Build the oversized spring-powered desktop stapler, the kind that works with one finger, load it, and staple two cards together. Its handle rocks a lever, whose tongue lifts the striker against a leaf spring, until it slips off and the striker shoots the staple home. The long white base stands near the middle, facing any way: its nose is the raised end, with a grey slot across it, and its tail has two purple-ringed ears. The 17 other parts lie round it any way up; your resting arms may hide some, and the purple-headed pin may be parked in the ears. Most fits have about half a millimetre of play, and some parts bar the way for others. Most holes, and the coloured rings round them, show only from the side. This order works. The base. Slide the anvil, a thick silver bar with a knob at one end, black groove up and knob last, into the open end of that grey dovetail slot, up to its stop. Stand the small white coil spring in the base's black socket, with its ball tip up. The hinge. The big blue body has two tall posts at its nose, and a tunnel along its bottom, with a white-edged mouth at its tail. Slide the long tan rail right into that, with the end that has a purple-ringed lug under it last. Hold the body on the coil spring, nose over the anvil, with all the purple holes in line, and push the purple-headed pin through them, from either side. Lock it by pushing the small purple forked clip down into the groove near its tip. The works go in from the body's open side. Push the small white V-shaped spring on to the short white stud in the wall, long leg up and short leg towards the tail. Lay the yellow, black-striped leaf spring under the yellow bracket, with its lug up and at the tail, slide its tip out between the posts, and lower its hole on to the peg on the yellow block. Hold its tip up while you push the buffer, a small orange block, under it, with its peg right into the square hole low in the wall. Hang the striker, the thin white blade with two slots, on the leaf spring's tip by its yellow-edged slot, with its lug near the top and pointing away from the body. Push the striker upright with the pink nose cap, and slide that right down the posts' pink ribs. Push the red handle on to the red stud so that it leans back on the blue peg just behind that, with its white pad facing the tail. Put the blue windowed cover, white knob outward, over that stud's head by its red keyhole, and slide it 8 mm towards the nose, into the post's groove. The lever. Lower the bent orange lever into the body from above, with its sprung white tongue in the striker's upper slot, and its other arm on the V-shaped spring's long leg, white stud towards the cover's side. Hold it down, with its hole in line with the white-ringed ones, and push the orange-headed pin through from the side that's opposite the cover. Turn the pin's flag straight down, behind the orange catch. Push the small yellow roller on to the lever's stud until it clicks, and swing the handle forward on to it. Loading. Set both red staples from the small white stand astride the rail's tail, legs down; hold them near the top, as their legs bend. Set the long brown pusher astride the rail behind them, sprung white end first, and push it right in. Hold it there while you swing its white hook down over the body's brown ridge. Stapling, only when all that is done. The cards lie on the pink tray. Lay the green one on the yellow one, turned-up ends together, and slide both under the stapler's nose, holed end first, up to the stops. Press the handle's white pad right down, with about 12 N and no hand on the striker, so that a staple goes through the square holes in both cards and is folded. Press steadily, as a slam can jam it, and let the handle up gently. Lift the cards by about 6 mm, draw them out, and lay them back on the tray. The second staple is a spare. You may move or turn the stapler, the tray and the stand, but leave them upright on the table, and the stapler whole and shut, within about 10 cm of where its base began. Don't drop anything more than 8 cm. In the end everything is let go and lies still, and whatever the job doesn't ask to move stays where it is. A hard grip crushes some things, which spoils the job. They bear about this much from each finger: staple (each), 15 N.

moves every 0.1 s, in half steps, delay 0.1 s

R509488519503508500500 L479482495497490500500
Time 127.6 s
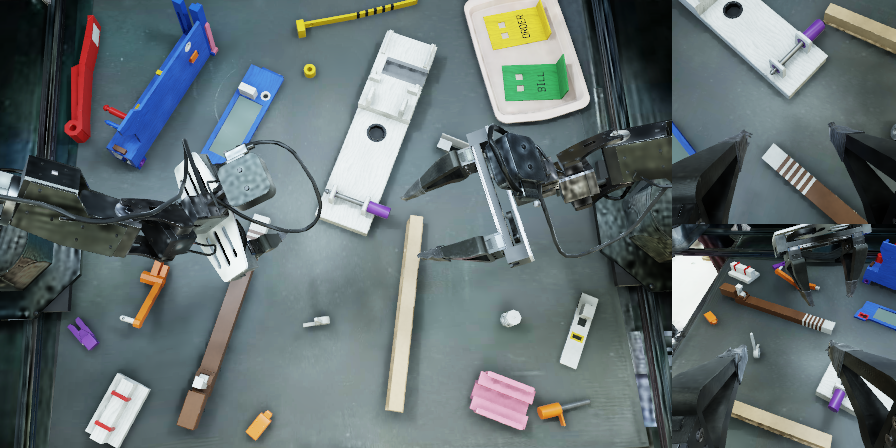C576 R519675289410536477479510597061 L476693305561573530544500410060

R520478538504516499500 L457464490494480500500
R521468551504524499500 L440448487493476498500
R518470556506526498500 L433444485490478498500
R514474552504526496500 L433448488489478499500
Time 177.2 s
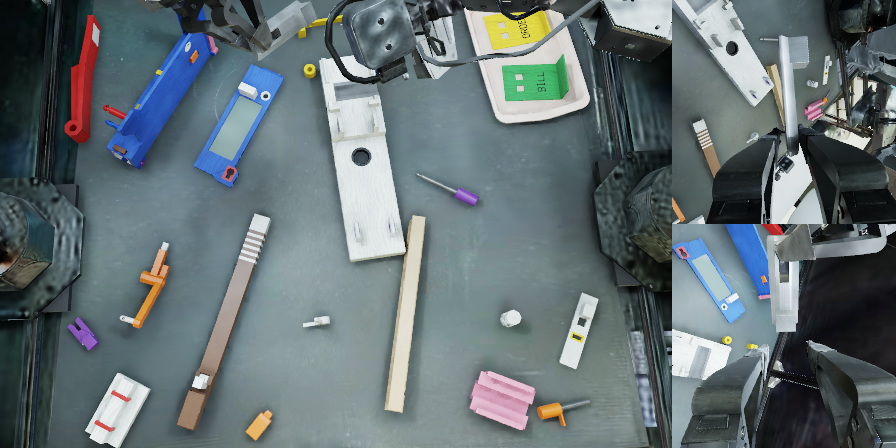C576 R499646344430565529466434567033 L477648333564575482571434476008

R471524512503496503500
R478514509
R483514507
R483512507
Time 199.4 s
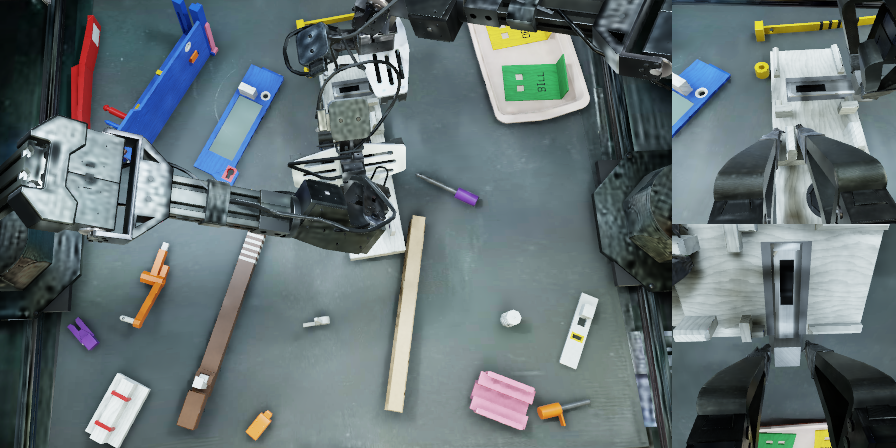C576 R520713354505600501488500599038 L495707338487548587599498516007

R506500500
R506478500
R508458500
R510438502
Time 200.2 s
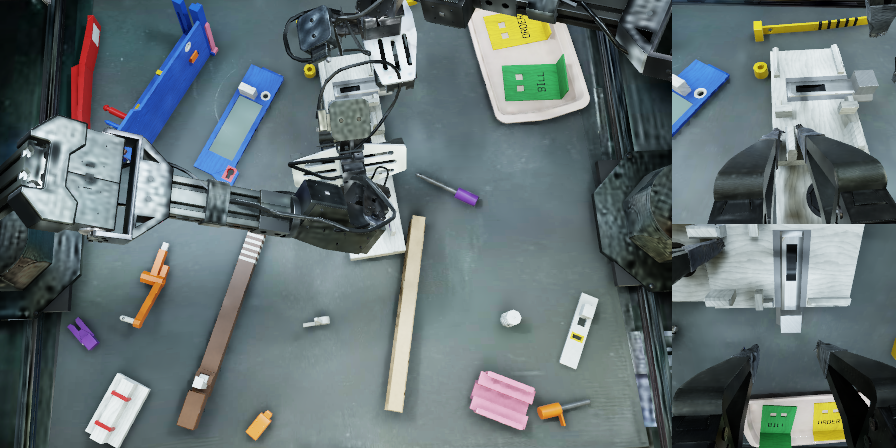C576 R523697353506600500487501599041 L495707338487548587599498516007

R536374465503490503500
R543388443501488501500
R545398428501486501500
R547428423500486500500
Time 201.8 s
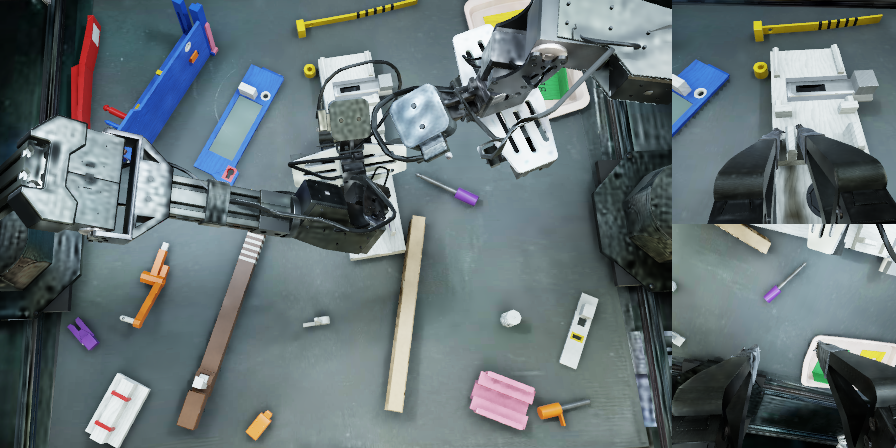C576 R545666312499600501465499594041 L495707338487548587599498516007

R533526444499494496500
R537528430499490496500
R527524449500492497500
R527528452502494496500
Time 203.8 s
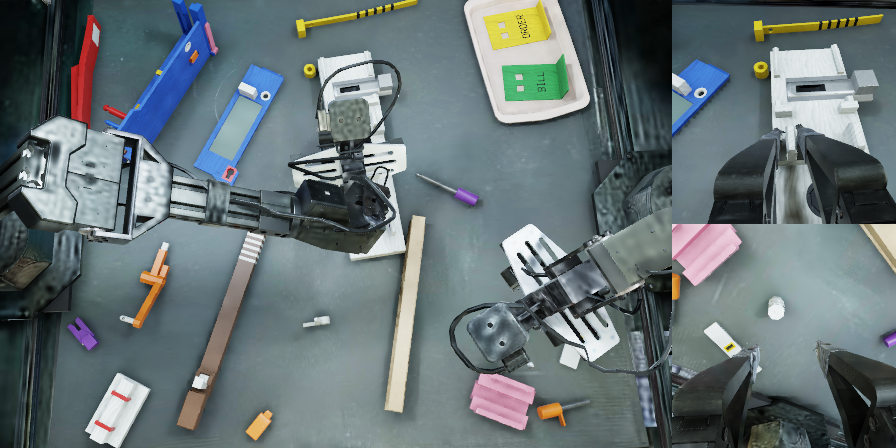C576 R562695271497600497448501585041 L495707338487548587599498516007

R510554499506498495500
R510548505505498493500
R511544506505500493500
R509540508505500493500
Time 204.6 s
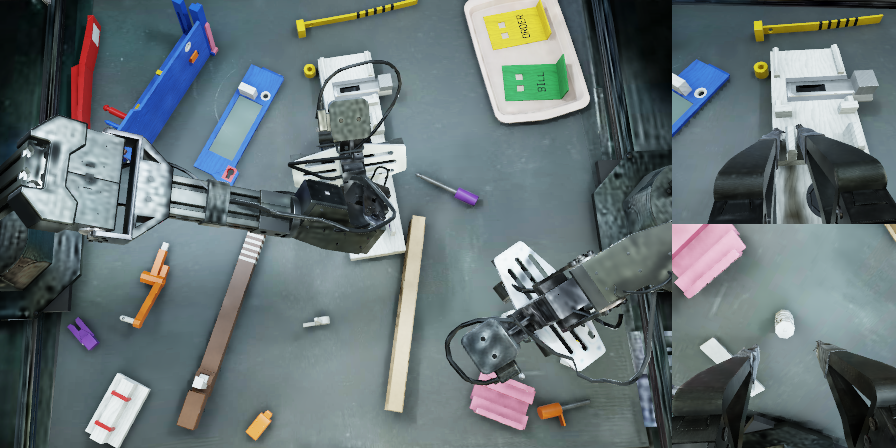C576 R562704269497600497447501585041 L495707338487548587599498516007

R511528506505498493500
R511522509505500493500
R509518510503500495500
R509516510504500496500
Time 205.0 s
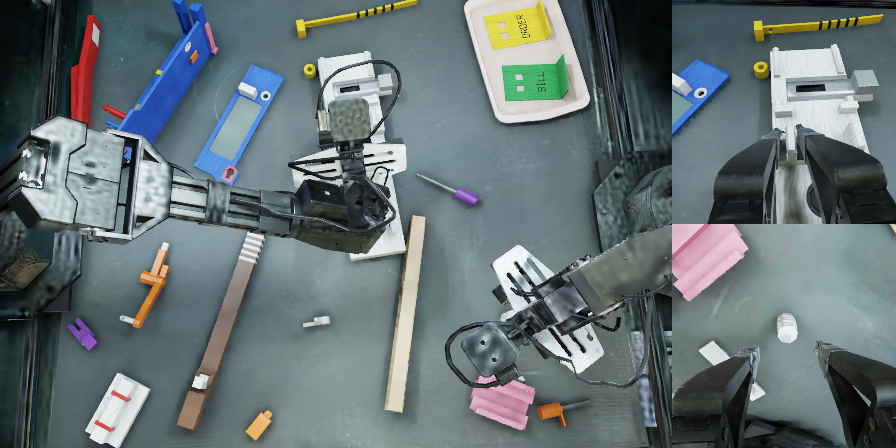C576 R562705269497600497447501585041 L495707338487548587599498516007

R509516510506500495500
R508518512506500495500
R508514509
R504508504
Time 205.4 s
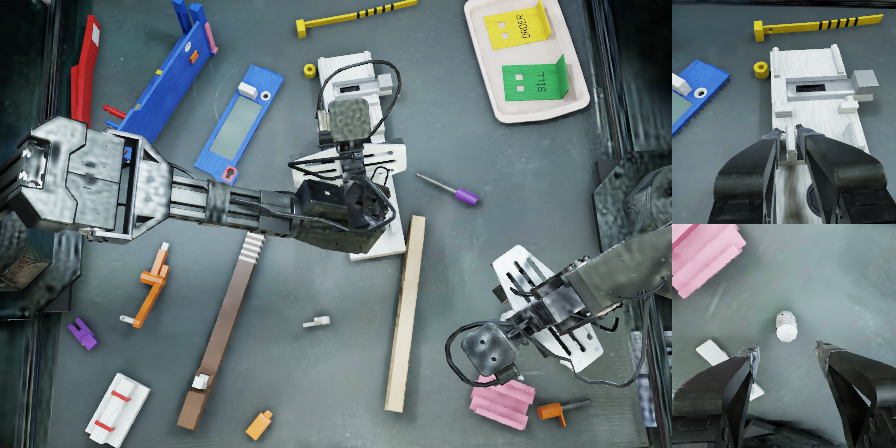C576 R563707270499600499446501584041 L495707338487548587599498516007

R503504503
hold
hold
hold
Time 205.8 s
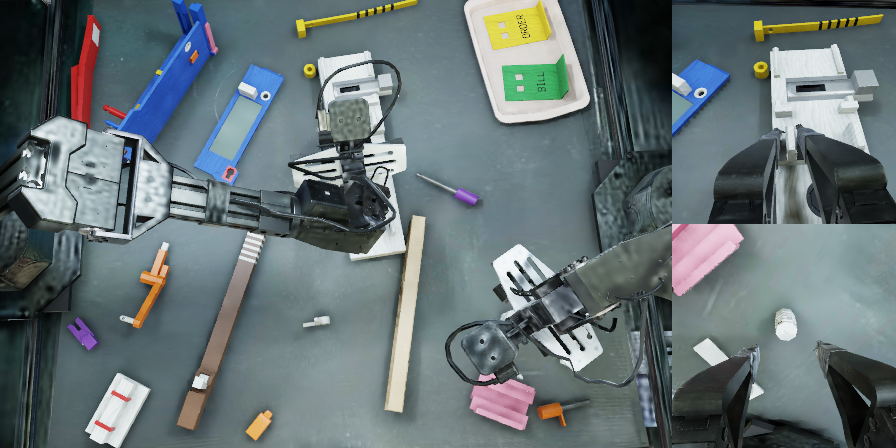C576 R563707270499600499447500585041 L495707338487548587599498516007

hold
R496516498503502497500
R495532497505504493500
R493528495504502496500
R493524495
R493522495
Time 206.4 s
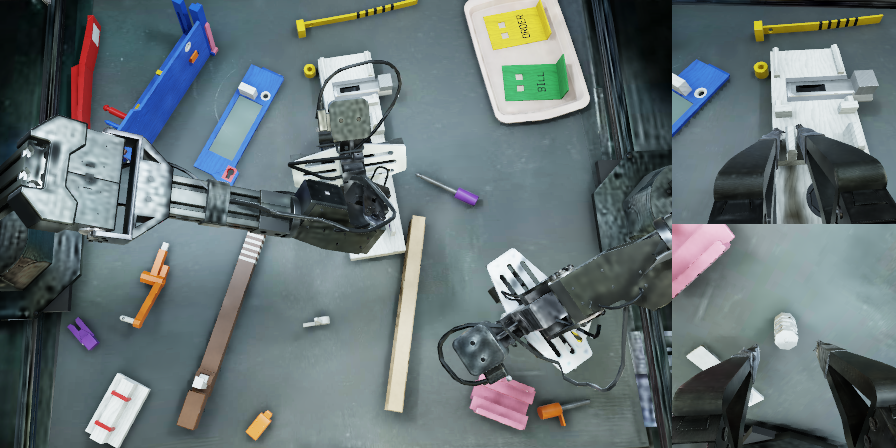C576 R563713270503600502448499586041 L495707338487548587599498516007

R497522497
R499520499
R501516499
R500514500
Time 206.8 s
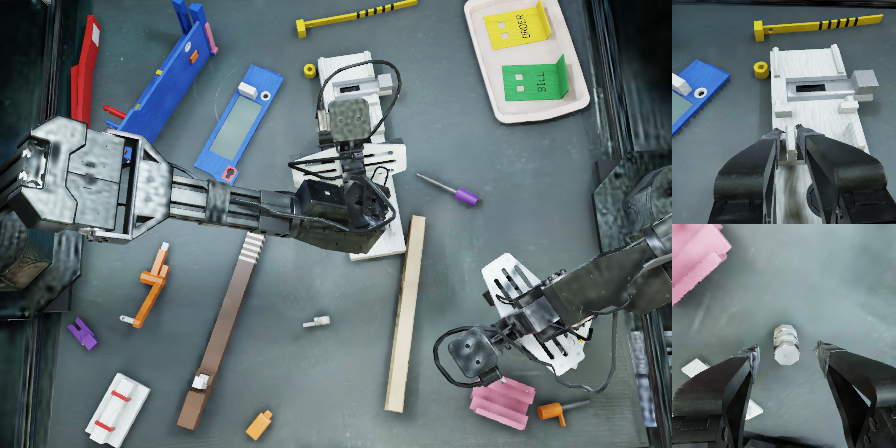C576 R562716270502600502448499586041 L495707338487548587599498516007

R500514500
R503516500
R500512500
R501506499
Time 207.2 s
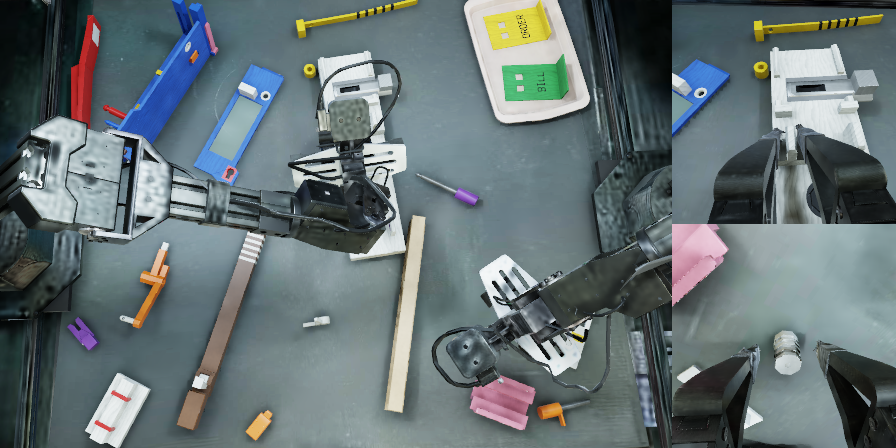C576 R563719270502600502448499586041 L495707338487548587599498516007

R501502499
hold
hold
R501500501500500500460
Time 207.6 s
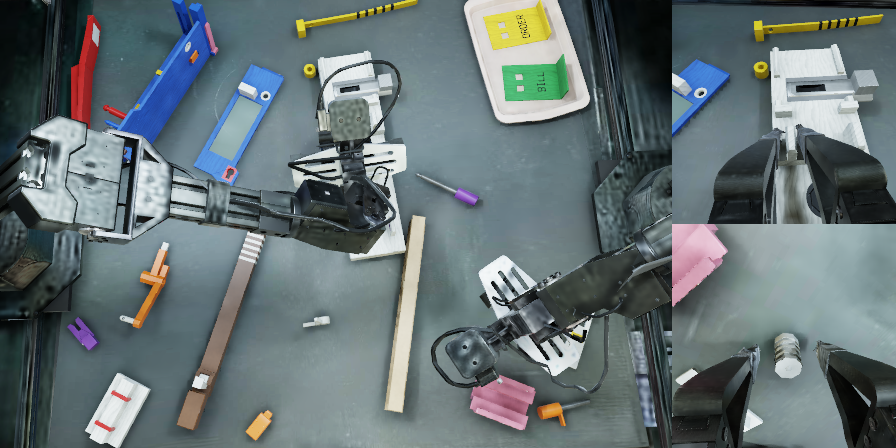C576 R562719270502600502448499585041 L495707338487548587599498516007

R500498500500500500460
R501500499500500500473
R499500499500500500481
R500500500500500500481
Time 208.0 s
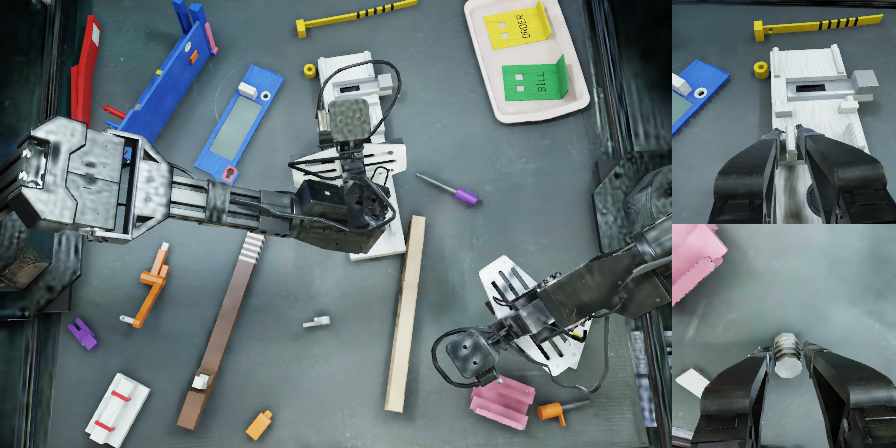C576 R563719270502600502448499585020 L495707338487548587599498516007

R500500500500500500481
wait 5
L501500501501500499515
L501500501500500500515
L500502500500500500512
L499506499
L501496483
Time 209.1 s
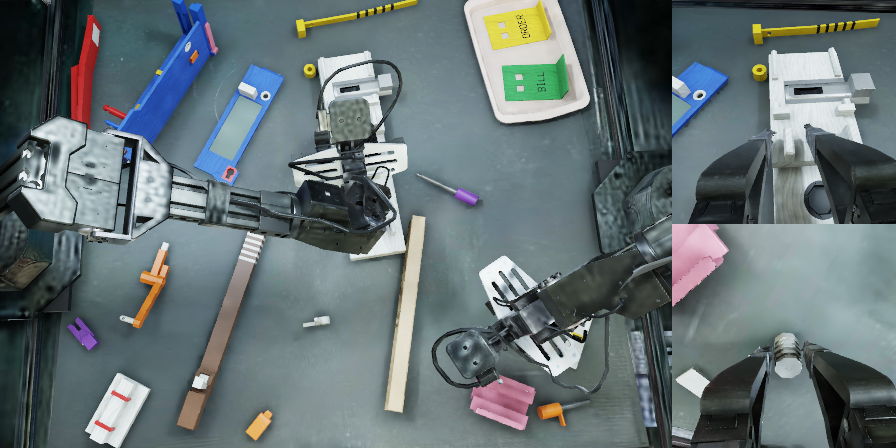C576 R563719270502600502448499585020 L496706338487547587599497516021

L505486466
L509474441
L510466427
L506474441
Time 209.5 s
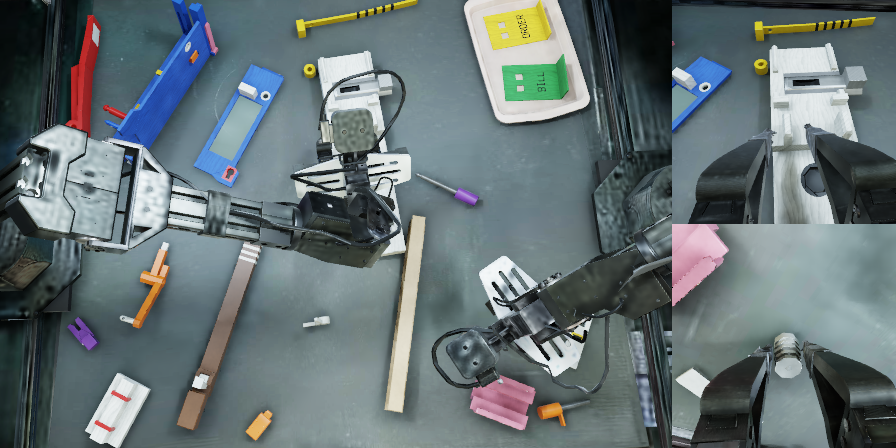C576 R563719270502600502448499585020 L497703330487547587599498516021

L508482440
L510488433
L508494431
L510506421
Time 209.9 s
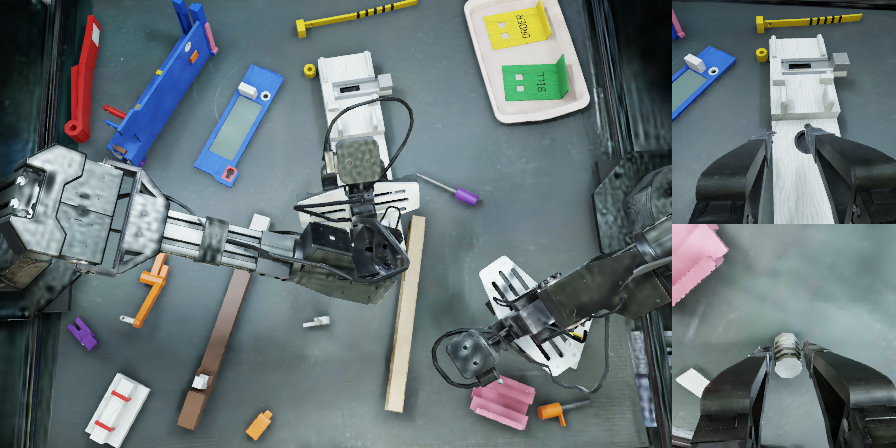C576 R563719270502600502448499585020 L499698319488547587599495516021

L509520417
L509524425
R499482501 L507532424
R500464500 L507536424
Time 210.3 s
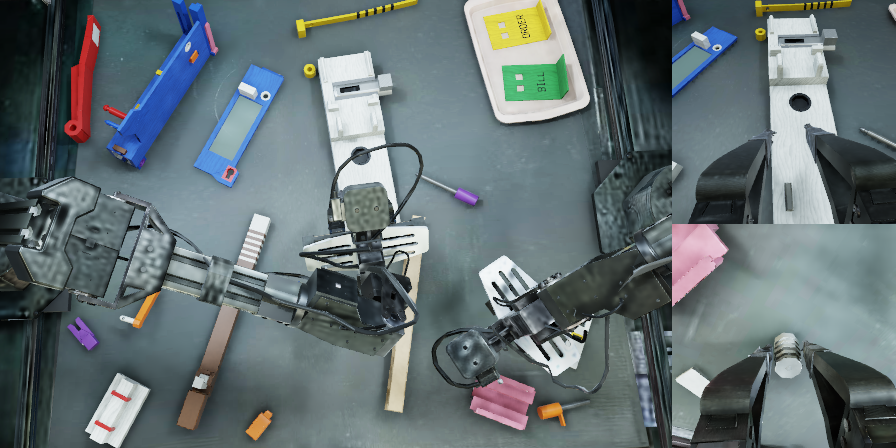C576 R563719270503600503448499585020 L501698306489547587599495516021

R496456498 L507538430
R488434495 L506542447
R485420498497502503490 L504546462
R483412499497504503490 L500548479
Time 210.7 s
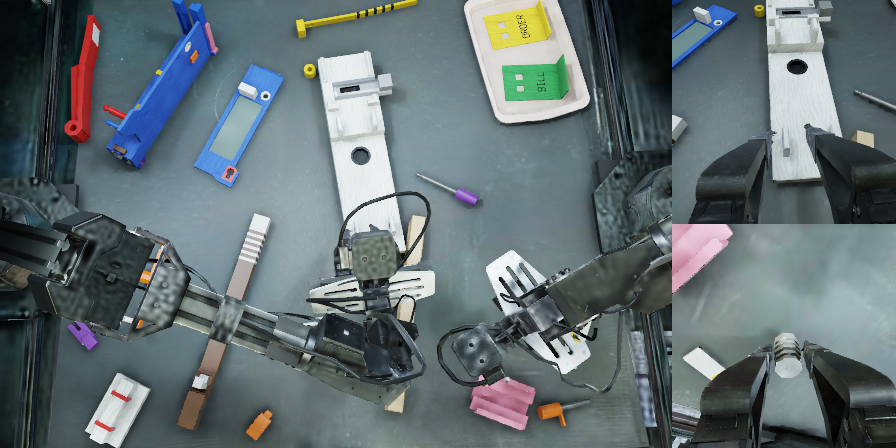C576 R564710271504600503448499585020 L503702295489547587599496515021

R477414510497506503490 L499536490
R468414518496508504490 L497528497
R463416528497510505490 L496520498
R471440518498508504490 L497520500
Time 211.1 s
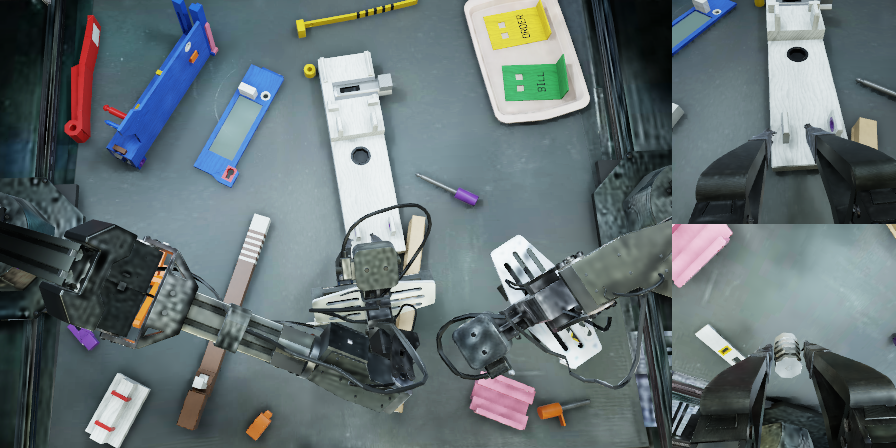C576 R561697273504600503451499587020 L503704294488547587599496515021

R464446526498508504490 L497520500
R455446537497508503490 L496520501
R445438549498510504490 L497514500
R458454534498508504490 L499508501
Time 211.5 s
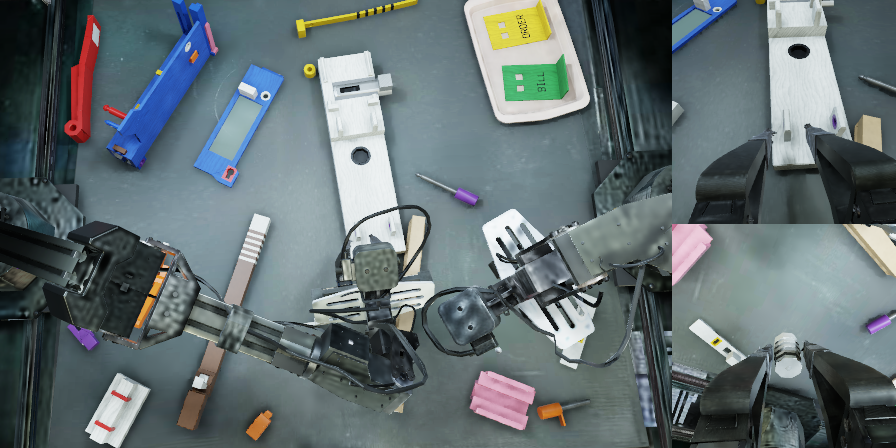C576 R556689279504600503455499590020 L503706294488547587599497516021

R458464537497508503490 L500504500
R451466544497508503490
R440462559497512503490
R455470543497510503490
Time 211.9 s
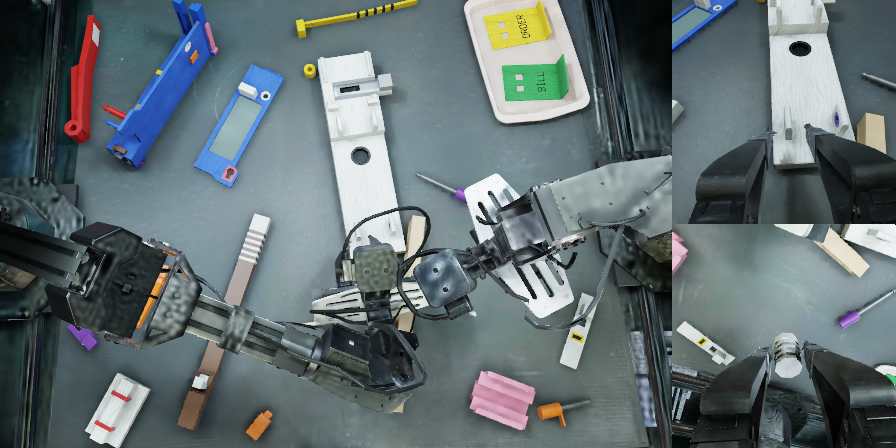C576 R549683286504600502460499592020 L503707294487547587599498516021

R452478543500508503490
R445482549500508503490
R437480562498510504490
R453484550498510504490
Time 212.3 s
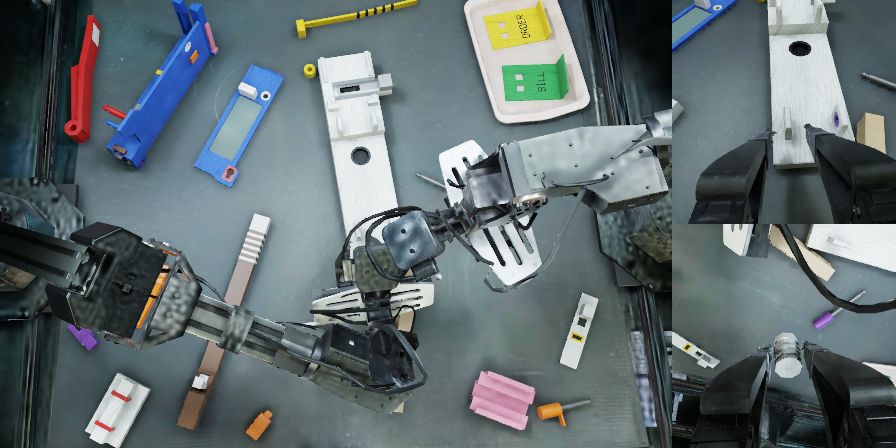C576 R542681294504600502464499593020 L503707294487547587599498516021

R452490548498510504490
R445494552500508503490
R437496564499510501490
R452494551500508503490
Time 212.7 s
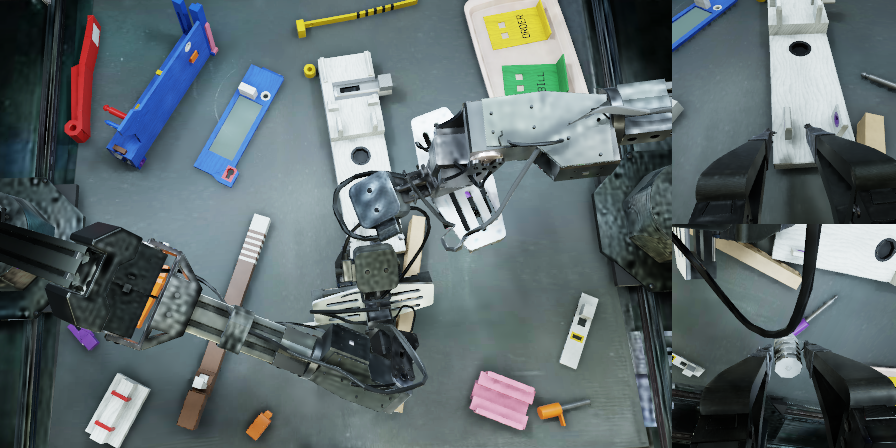C576 R534681303505600502469499595020 L503707294487547587599498516021

R453502550498510504490
R449508554498508504490
R441514563498510504490
R455506551500510506490
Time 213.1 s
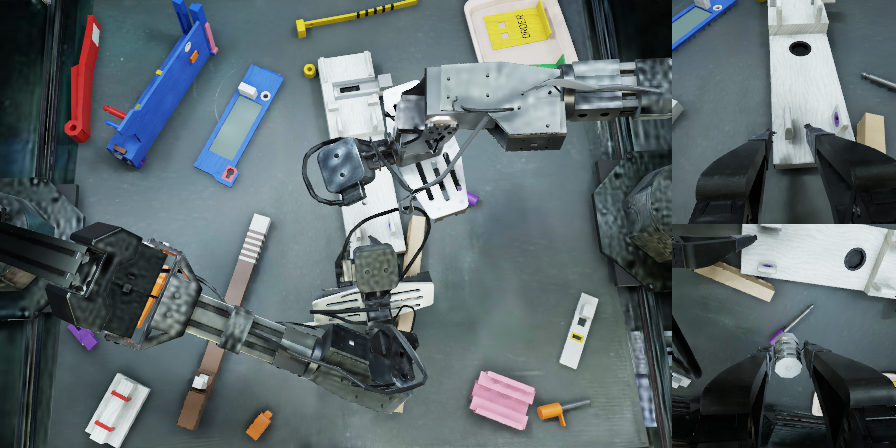C576 R527684311506600502474500597020 L503707294487547587599498516021

R455514546500508506490
R450522550500508506490
R444532558500510506490
R459518547500508506490
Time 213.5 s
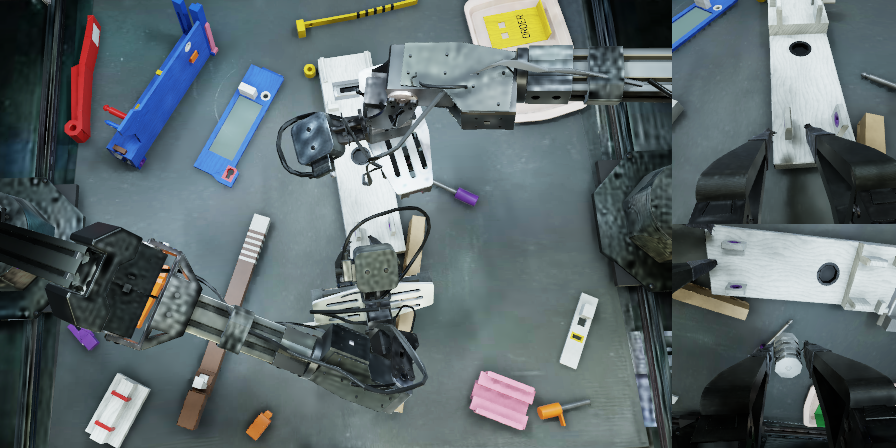C576 R520690318506600501479500598020 L503707294487547587599498516021

R465528542500508506490
R464540538500508506490
R459552542500508506490
R468532534500508506490
